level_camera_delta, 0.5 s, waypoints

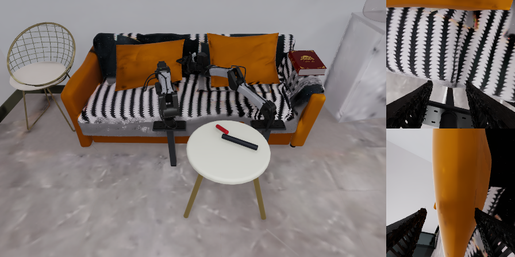R -113 916 1666, -95 5 31, 18 90 39, 89. L -197 931 1336, -10 87 48, 98 0 20, 62. Camera 1459, -1 68 73, 100 1 0

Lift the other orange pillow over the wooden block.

R497514499493502496501 L500500500500500500499
